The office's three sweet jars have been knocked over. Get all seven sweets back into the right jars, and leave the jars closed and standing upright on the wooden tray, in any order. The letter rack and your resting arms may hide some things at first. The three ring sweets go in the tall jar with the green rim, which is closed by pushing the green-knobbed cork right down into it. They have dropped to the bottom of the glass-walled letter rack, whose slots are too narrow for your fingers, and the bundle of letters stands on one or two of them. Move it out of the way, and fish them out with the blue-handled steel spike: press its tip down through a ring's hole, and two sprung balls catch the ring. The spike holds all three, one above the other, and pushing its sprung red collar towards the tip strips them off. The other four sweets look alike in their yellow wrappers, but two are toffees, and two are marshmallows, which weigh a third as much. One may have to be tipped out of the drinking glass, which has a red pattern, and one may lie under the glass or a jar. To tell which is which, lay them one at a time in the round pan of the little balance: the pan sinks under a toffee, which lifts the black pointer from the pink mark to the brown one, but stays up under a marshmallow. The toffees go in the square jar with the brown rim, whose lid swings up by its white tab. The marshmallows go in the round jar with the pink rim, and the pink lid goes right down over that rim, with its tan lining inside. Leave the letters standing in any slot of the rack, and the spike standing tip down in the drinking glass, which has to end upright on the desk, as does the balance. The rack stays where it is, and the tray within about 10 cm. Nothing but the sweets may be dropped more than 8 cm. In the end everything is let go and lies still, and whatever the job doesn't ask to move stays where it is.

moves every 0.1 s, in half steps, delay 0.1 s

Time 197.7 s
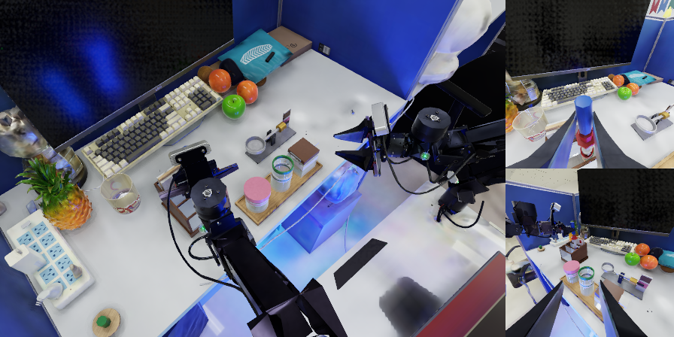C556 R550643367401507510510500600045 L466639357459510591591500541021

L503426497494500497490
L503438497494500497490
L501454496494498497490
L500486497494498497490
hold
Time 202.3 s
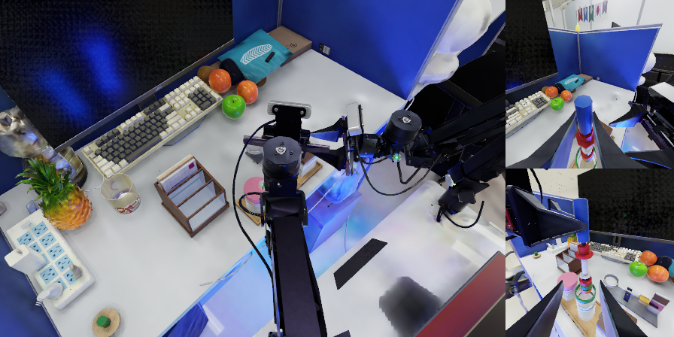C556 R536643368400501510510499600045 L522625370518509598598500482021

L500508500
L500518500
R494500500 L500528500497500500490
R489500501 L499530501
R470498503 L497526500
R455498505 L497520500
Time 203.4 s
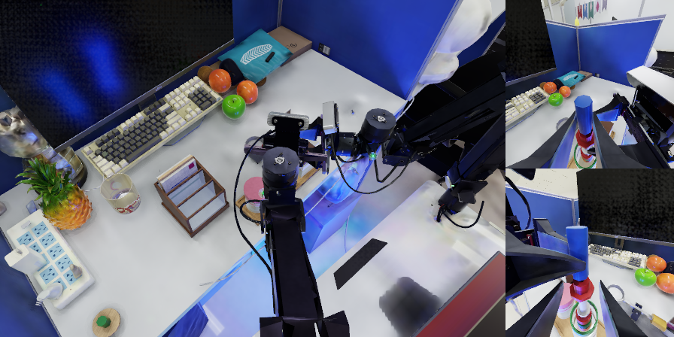C556 R522643369400500510510499600045 L522632370518510598598500482021

R493500502
R500500500499500499477
R500502500499500499477
R500502500499500499487
hold
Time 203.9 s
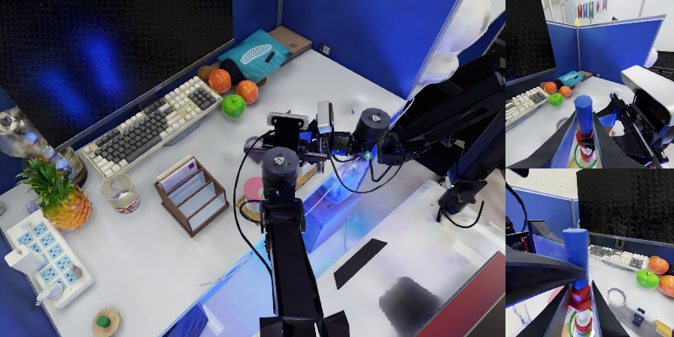C556 R520642370400499510510499600024 L522632370518510598598500482021

hold
hold
R501508501
R501514501
R501524501
R501530501
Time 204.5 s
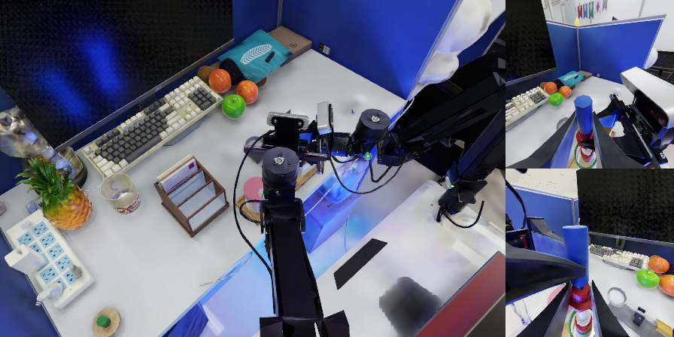C556 R520643369400499509509499600024 L522633370518511598598500482021

R501538501
R501542501 L500494500
R501528501 L500494500
R501520501 L501494501
R501518501 L501494501
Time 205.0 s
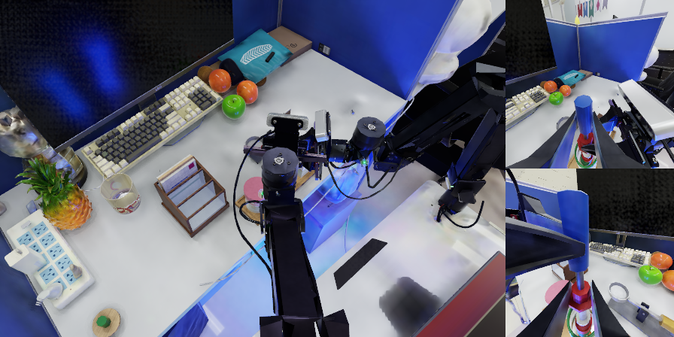C556 R520649369400500509509499600024 L522633370518511598598500482021

R503520500 L501496501
R503520500
R503526500
R503532500
R503532500500502494500
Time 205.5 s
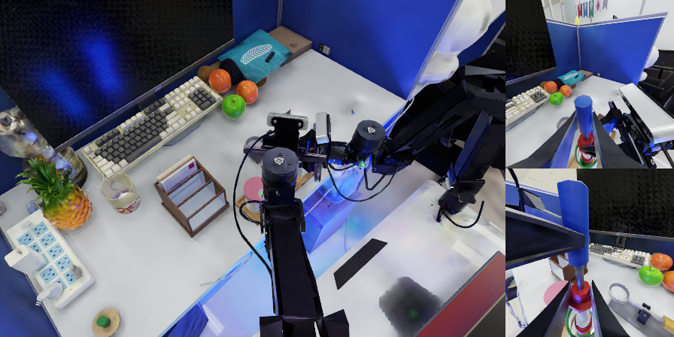C556 R520651370400497510510499600024 L522633370518511598598500482021

R501520501
R501512501
R503514500
R503514500
R503514500
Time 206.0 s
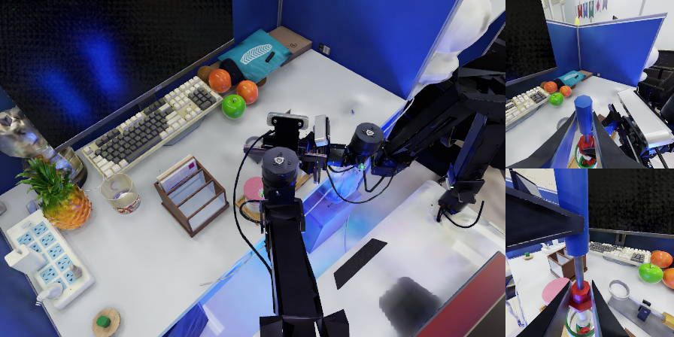C556 R520653370401497510510499599024 L522633370518511598598500482021

R501512501
R500512500
R500512500
R500510500
R500510500
R500508500
R500508500
R501508501
R501506501 L500496500
R500506500 L500496500
R500488500 L500496500
R501472501 L500496500
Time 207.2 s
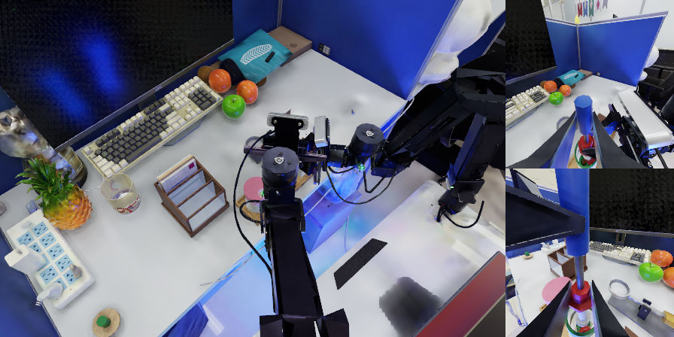C556 R520653370401499510510499599024 L522633370518512598598500482021

R501454501 L500496500
R500436500
R497432497500498508533 L496504499
R496434496501496511533 L494510500
R498448496501496511520 L494514500494498500490
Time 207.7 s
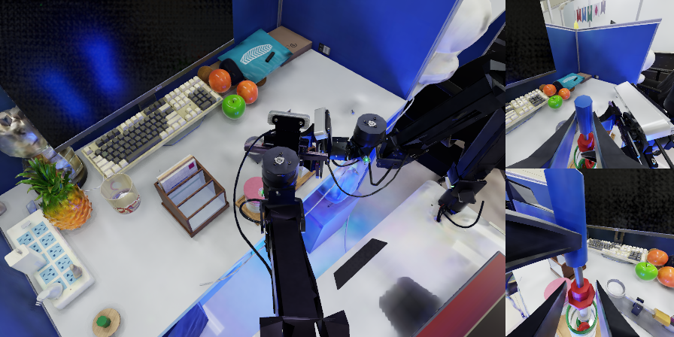C556 R521649370401506511511498599044 L522631370519508598598500481021

R497452497501498514500 L496516499493498499490
R496454496501498517500 L497516500493498499490
R496452496501498517500 L499512499
R496452496502498518500 L500506500
R496452496502498518500 L500504500
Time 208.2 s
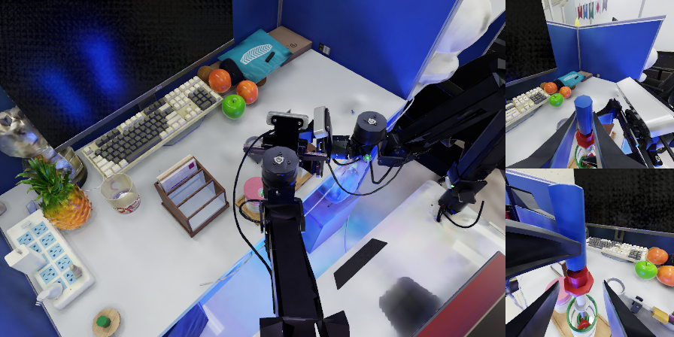C556 R521648370401507511511499599056 L522632370518510598598500482021

R497460497501498514500
R500476497500498508500
R500488497
R500496500
hold
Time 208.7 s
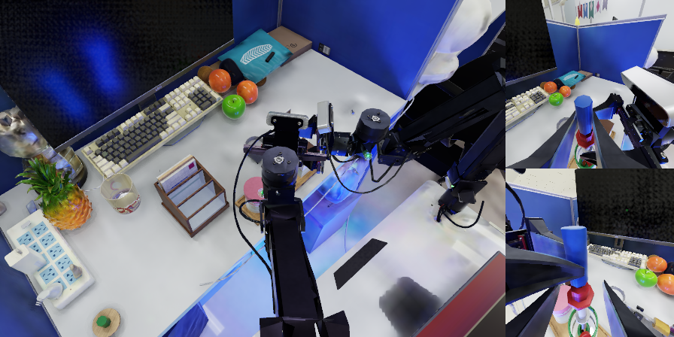C556 R520643370401500511511499599056 L522632370518511598598500482021

hold
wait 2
R515496498 L500484500
R530494497 L500466500
R547494496 L484444497500496500490
R556500497500500494500 L468436493500492500490
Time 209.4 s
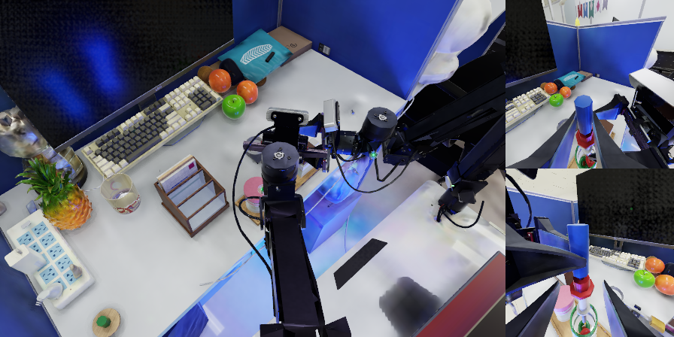C556 R524641369401498510510499599056 L521628370518511598598500482021

R547502499498500493500 L466452493500492500490
R540510506497504489500 L459464492500488500490
R540518512495506482500 L446468492497486500490
R545520516495506479500 L434458489500484500490
R532520512496504483500 L456470493500488500490
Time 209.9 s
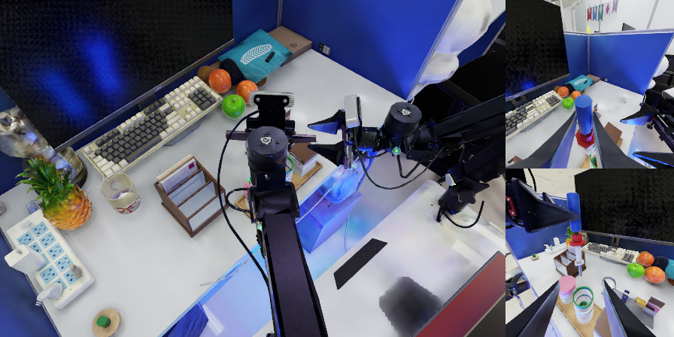C556 R535639370401503512512500599056 L510617369508511599600500492021

R531524514496506480500 L457478491499490499490
R539524516494506476500 L443478492499486499490
R547522523493508475500 L429470490500482500490
R528522514493504481500 L457480491501488501490
R526520513493504481500 L454494491500488500490
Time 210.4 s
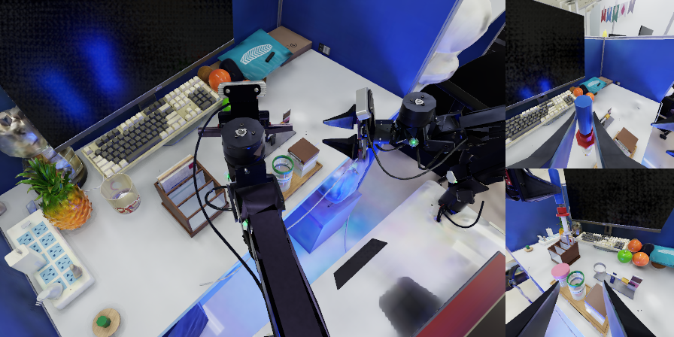C556 R544641375403517518518501598056 L497611367496511599600499504021

R535518515495506479500 L439498491500484500490
R541516520493508478500 L423498490500480500490
R529518513495504482500 L450498496500488500490
R529518513495504482500 L449496494501488501490
R535516515496504480500 L437496492501484501490
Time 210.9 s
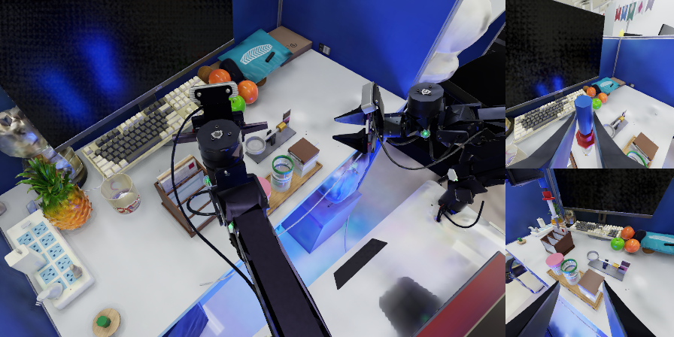C556 R552642379407530521523503597056 L483611365484511598599499516021

R539516519495506479500 L423494490501480501490
R528516511496502483500 L449492494501486501490
R526516510495502482500 L449492494504486501490
R532514512496504480500 L436492494504484501490
R538514515495506479500 L420492490503480503490
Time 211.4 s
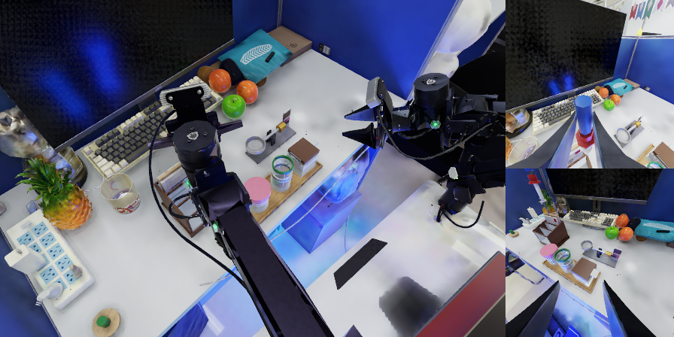C556 R559644382412541524528504596056 L469611363472512595596499529021

R527514508496502483500 L446490492503486503490
R526514507496502483500 L449490492503486503490
R530514511496502483500 L437490492503484503490
R535514515496504480500 L420492490501480501490
R525512509496502486500 L444492493501486501490
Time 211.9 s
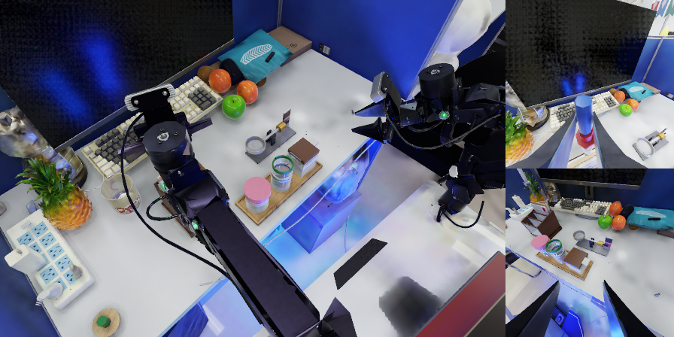C556 R566645386419552527533503594056 L453611361459512590591500542021

R524512506496500486500 L447494493503486503490
R529512510496502483500 L437498492504484501490
R533512511495502482500 L421498489504480501490
R522512506496500486500 L447494490501486501490
R523514504496500486500 L454504494503488503490
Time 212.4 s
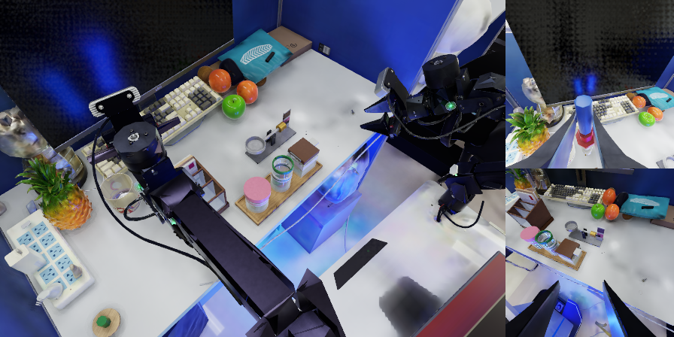C556 R572646389425560528537502593056 L438612359447512584585499553021

R526512507495502485500 L447520493503486503490
R530512511493504483500 L431534490501480501490
R520512505495500488500 L454520491501486501490
R520512502497500489500 L459520492503488503490
R521510503495500488500 L452526494504488504490
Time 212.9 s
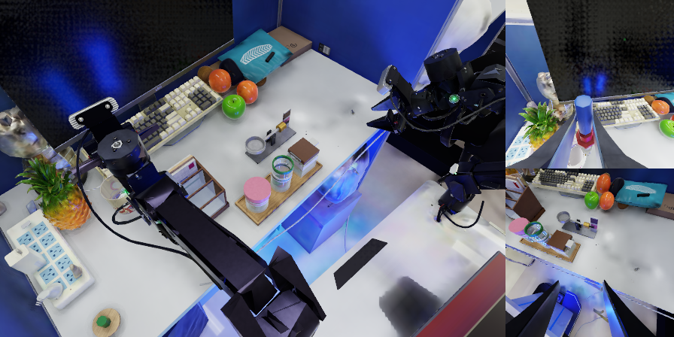C556 R578647392432567529540501592056 L426618358438512578578499562021

R526510507496502486500 L436542491503484503490
R519510503497500489500 L457528491501488501490
R514510502495500490500 L471534493503492503490
R514508502497500492500 L477546498503494503490
R511506499497498492500 L479552497501494501490
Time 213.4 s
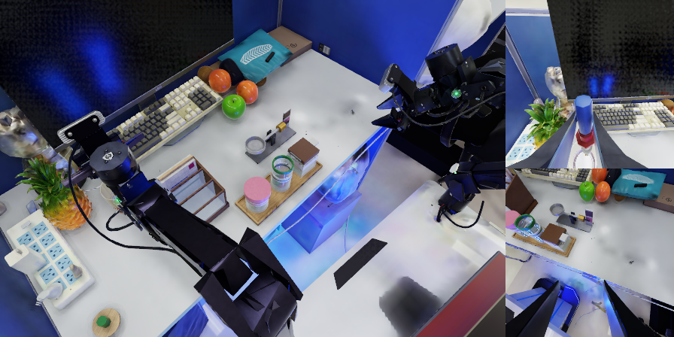C556 R582648394437572530542500591056 L416627357432510573573499568021

R511506499497498492500 L483554501499496499490
R513508501495500493500 L486550506499498501490
R511508499495500493500 L490544505497498500490
R508508497497498495500 L488540508496498496490
R505506497497498495500 L487528512496498496490
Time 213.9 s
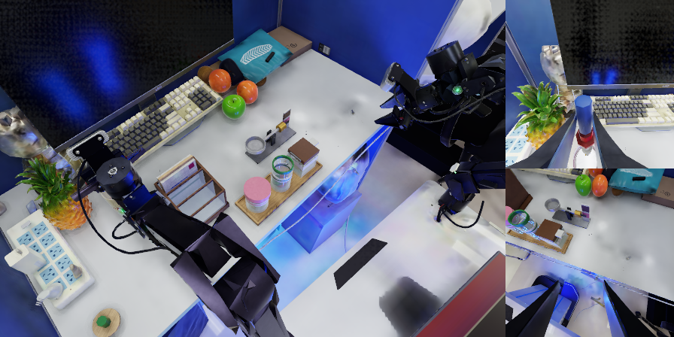C556 R584648395440574530544499590056 L413642358431515571571499570021

R505506497497498495500 L487526512496500496490
R505506497 L491524510494500495490
R505506497 L493520507494500497490
R505506497 L495516506
R504506496 L495514506497500497490
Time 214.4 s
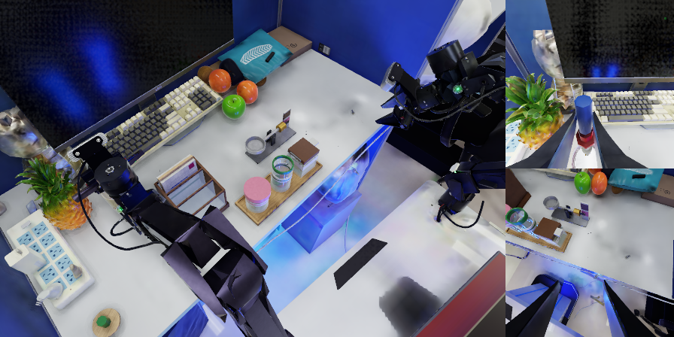C556 R585648395441575530544499590056 L410648360431520570571499570021

R504506496 L495510506
R504506496 L495510506497500497490
R504506496 L495512506
R503506494 L497508503
R503506494
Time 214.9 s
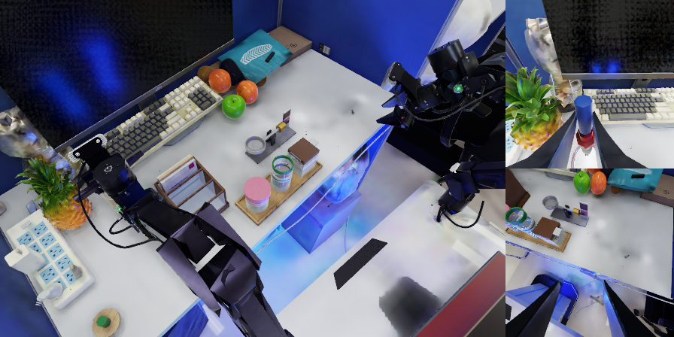C556 R585648396441575530544499590056 L409651361432523569571499570021

R503506494
R503506494
R501504496
hold
hold
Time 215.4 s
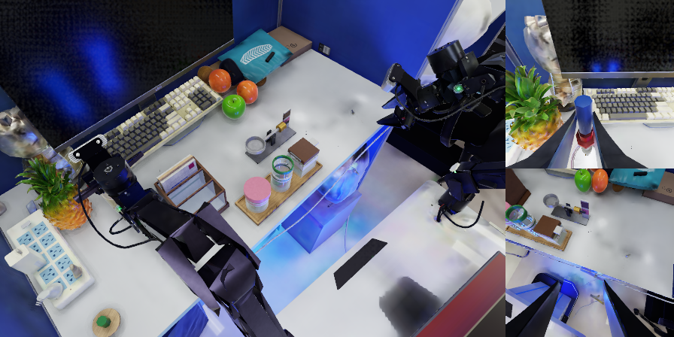C556 R585649395442576528543499590056 L409651361432523569571499570021

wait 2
L496502504497500497490
L492506509496500496490
L493512507494500495490
L495518506494500495490
L493518507493500493490
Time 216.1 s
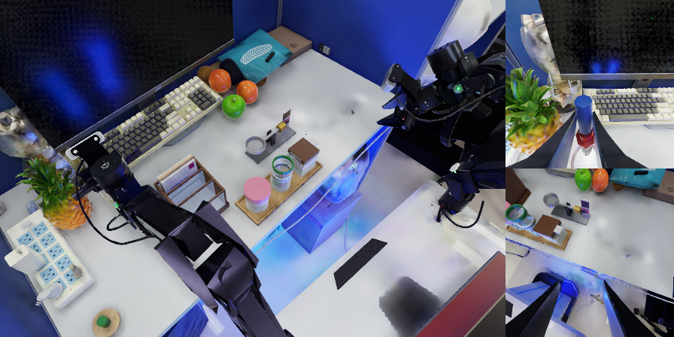C556 R585649395442576528543499590056 L407652363432525569571499570021

L493514507494500495490
L497510503
L499508501
L500506500497500500529
L500504500497500500529
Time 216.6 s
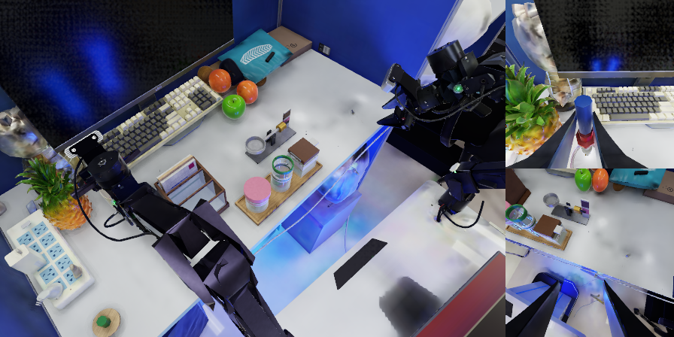C556 R585649395442576528543499590056 L406653364433528569571499570024

L500504500499500499523
L501508499497500497505
L501510499
L501508499
L501504499
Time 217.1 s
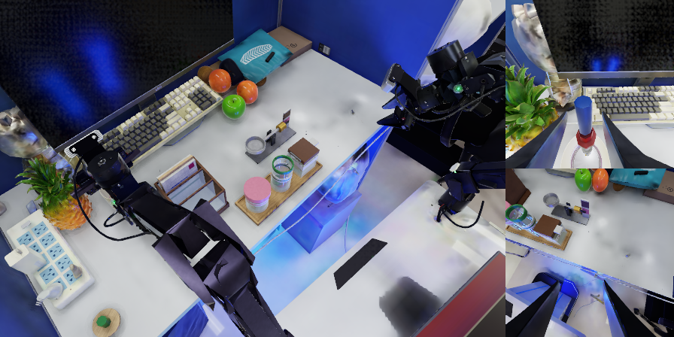C556 R585649395442576528543499590056 L406653364433529568571499570049

hold
hold
hold
hold
L509496492
L516494485
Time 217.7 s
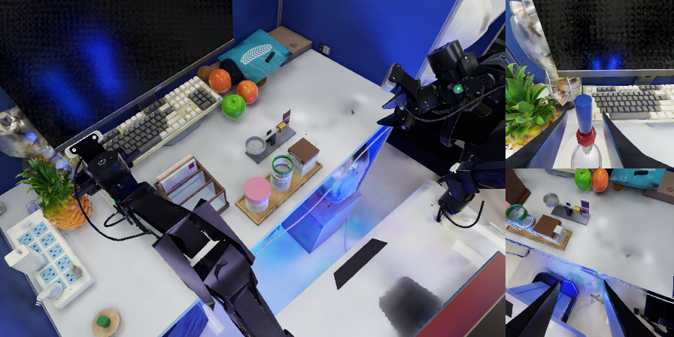C556 R585649395442576528543499590056 L407654363433530568571499570049

L534486466
L544478451500498500500
L528480466
L519492458500494497500
L522510439495490490500
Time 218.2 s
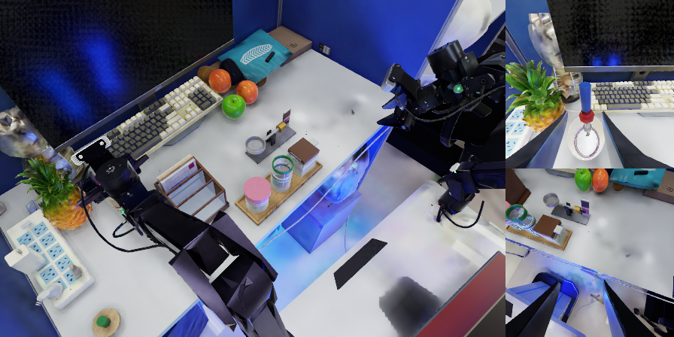C556 R585649395442576528543499590056 L414651356433531568571499571049

L519506439495488488500
L514512437495486485500
L515524430493484481500
L514530421490480478500
L508520449494486486500
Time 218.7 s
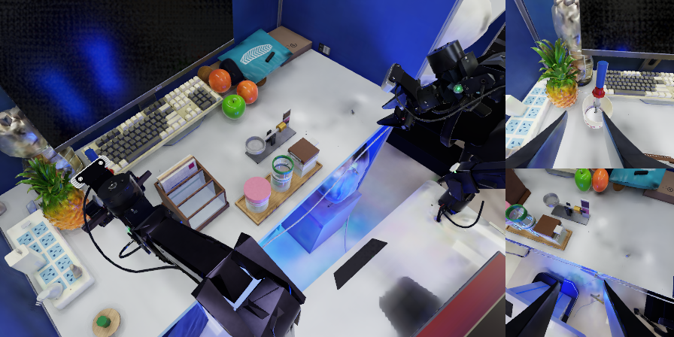C556 R585649395442576528543499590056 L418653341430541559563497578049

L510520450495488485500
L514524437493484481500
L514528424492480479500
L510522450494486486500
L511524448493488483500
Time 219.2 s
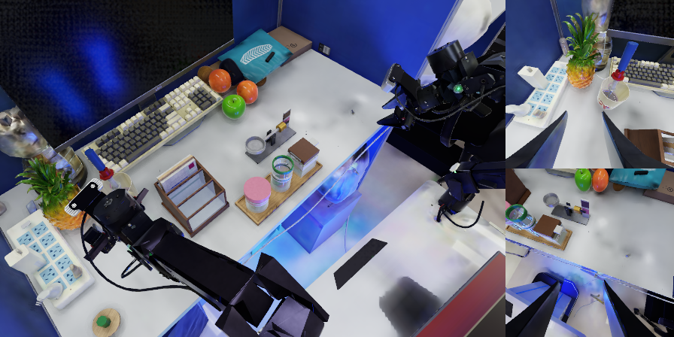C556 R585649395442576528543499590056 L420656327429553547552495585049

L514524437493486481500
L516528423490482478500
L514524451495488485500
L516524450493488483500
L516524437492484482500
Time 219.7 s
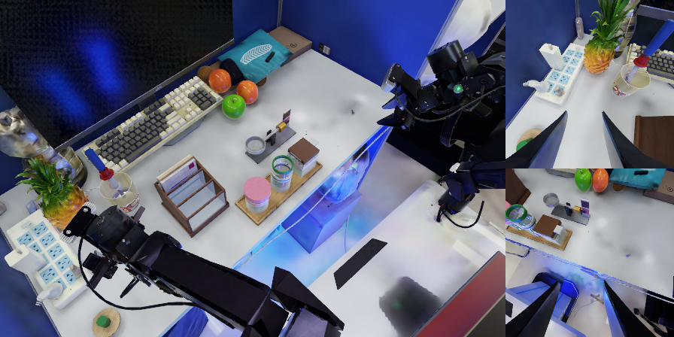C556 R585649395442576528543499590056 L423660314432563537543494590049

L517528421490480478500
L513522450495486485500
L516524450493488483500
L518524438492486482500
L518528423490482478500
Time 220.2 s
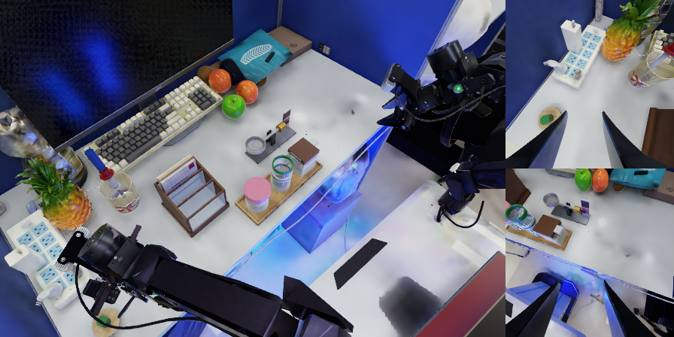C556 R585649395442576528543499590056 L425664301436573525531495595049

L514520451495488485500
L515518457494488486500
L512514457495488488500
L513516453494488486500
L511514461495490488500
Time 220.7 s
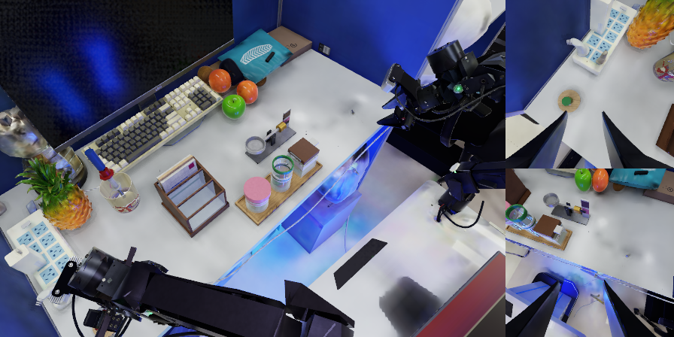C556 R585649395442576528543499590056 L427668288443581514520497598049

L510510468497492492500
L507508477498494493500
L506508481498496493500
L508510483498496493500
L508510483497496495500
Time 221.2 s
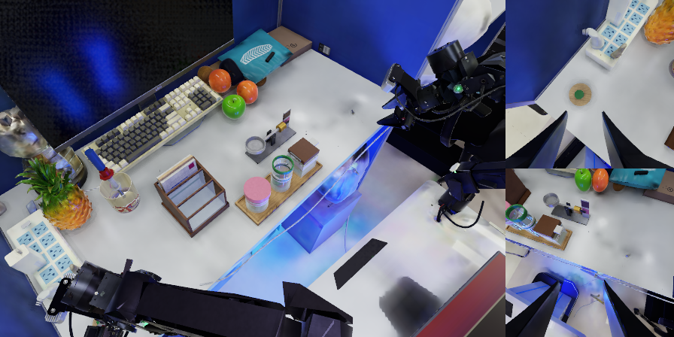C556 R585649395442576528543499590056 L428669282447584509514498599049

L508510483498496493500
L508510483497496492500
L508510485498498493500
L505508491
L504506496
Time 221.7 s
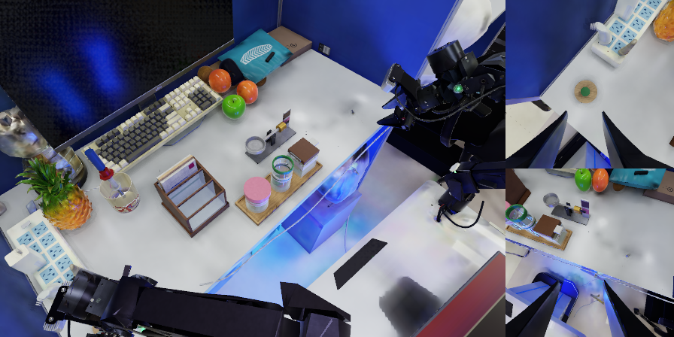C556 R585649395442576528543499590056 L429670279449586507512499599049

L506506500
L506506500
L503506500
L503504500
hold
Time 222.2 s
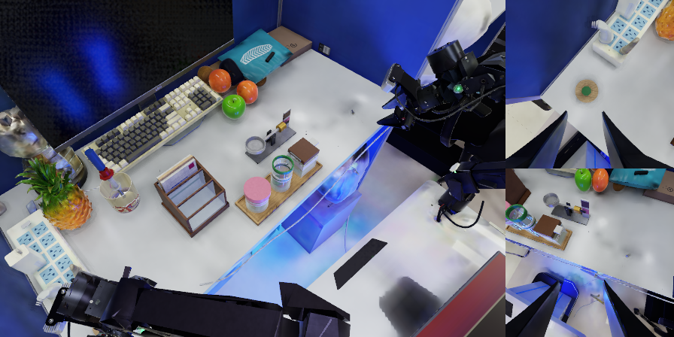C556 R585649395442576528543499590056 L429670278450586507512499599049

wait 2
L490516502
L480532504
L472542504
L469536505
L472528504
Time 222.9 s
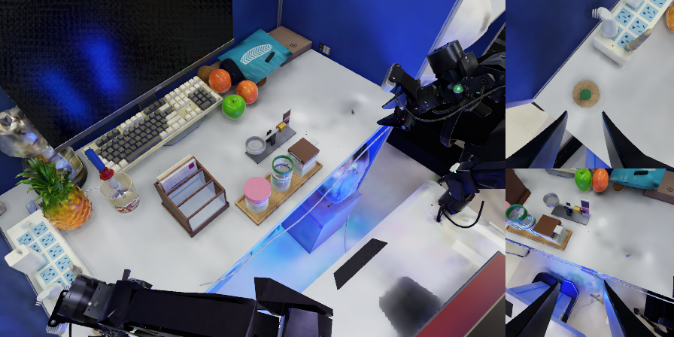C556 R585649395442576528543499590056 L427677279451587506512499599049

L476522506
L480518504
L485516502
L486512501
L490506502
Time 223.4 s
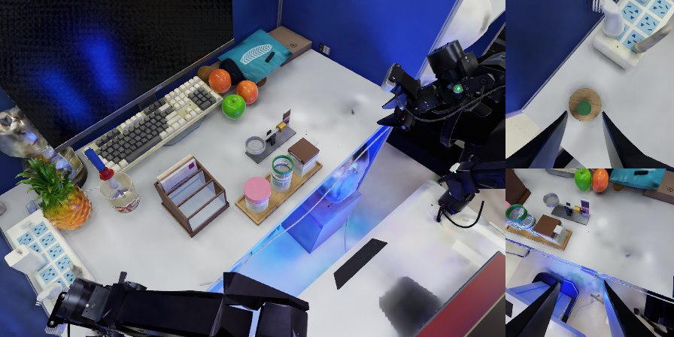C556 R585649395442576528543499590056 L423683279451587506511499599049

L490506502
L487510502
L487512502
L490508502
L493502502
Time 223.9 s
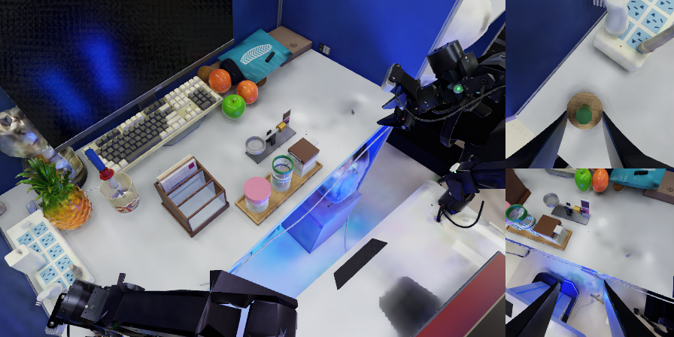C556 R585649395442576528543499590056 L422686280451587506511499599049

L494500500
L496498502500500503460
L496498502499500501460
L497498500499500501465
L497498500499500501481
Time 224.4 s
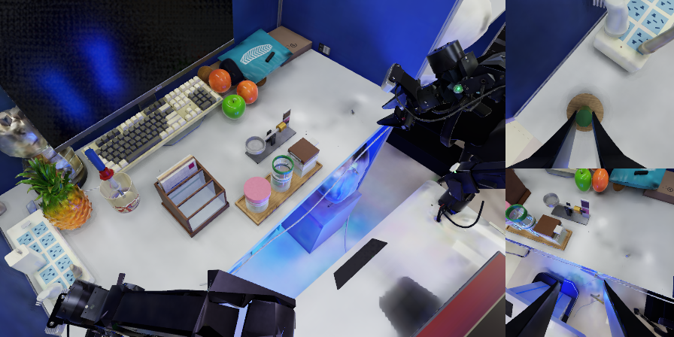C556 R585649395442576528543499590056 L421686280450587506512499599020

L497498500500500503480
L497498500500500503480
hold
hold
hold
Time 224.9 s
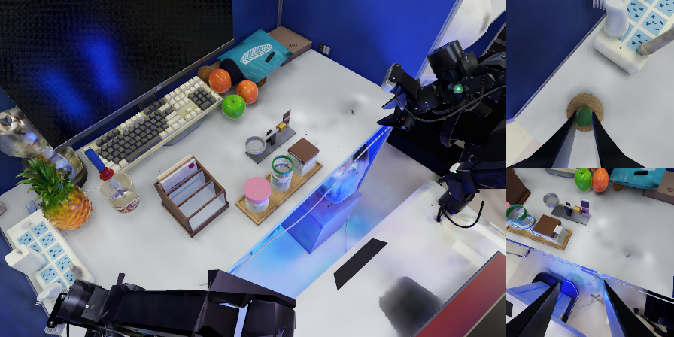C556 R585649395442576528543499590056 L421686280450586506512499599020

hold
L500488500
L500476500
L513460509499506499490
L527448518499510499490
L548456530500518497490
L559468536500522497490
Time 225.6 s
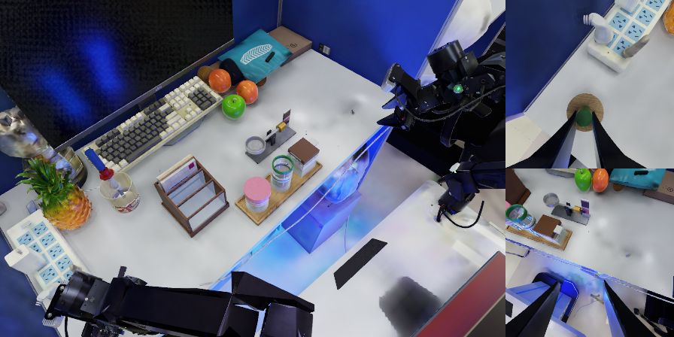C556 R585649395442576528543499590056 L424678282449586508516500599020

L564478539500524497490
L566480540498526496490
L565478542500526497490
L565480542501526496490
L547490529501518496490
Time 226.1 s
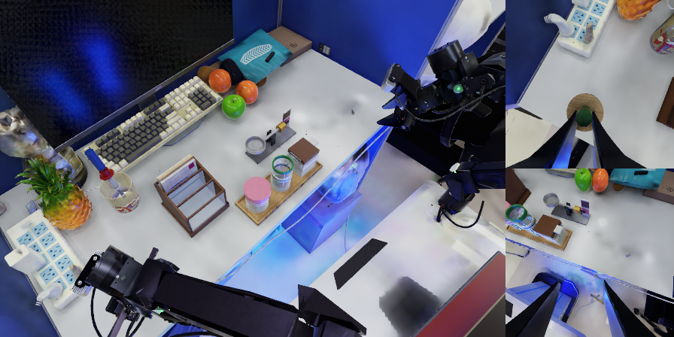C556 R585649395442576528543499590056 L438671292452586518536500593020

L548490527498518496490
L557484532498520496490
L564480539500524497490
L545488524500516497490
L545488524497516497490
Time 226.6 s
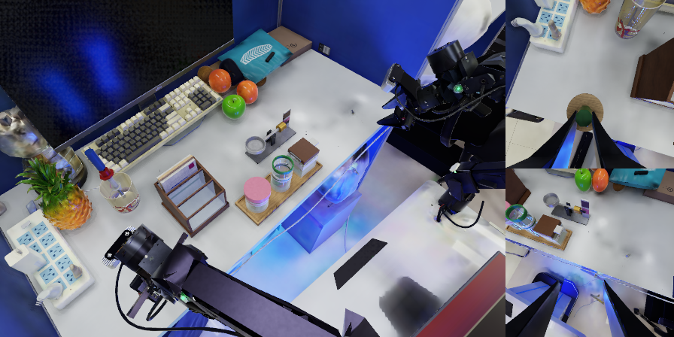C556 R585649395442576528543499590056 L450666301456586527551499586020

L554484532497520497490
L564478539500524497490
L542484525500516497490
L542484525499514499490
L551480533499518499490
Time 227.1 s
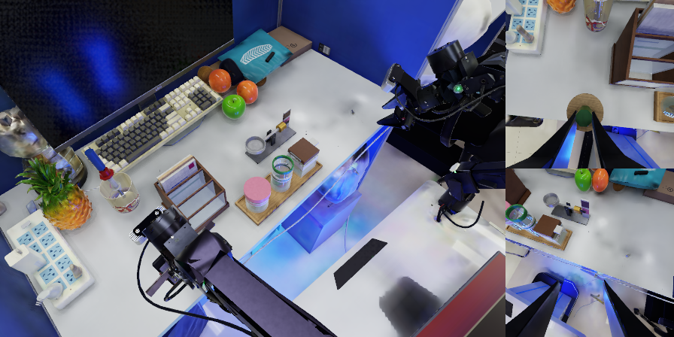C556 R585649395442576528543499590056 L462663308462586533565500576020

L560474541501522499490
L540482525500514497490
L541484523499514499490
L551480530499518499490
L562476539500522497490
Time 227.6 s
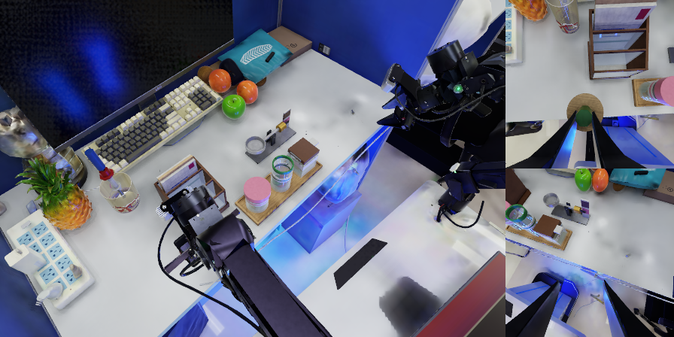C556 R585649395442576528543499590056 L473658317468586539577500564020

L540482525500514497490
L541484523499514499490
L551482530499518499490
L560476538499522499490
L540484525499514499490
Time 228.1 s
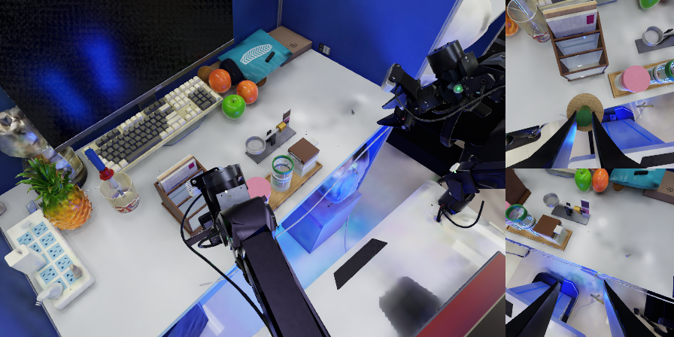C556 R585649395442576528543499590056 L486653325476586545587499549020

L540486525499514499490
L549482533497518500490
L559476539499522499490
L538484523499512499490
L536492529499514499490
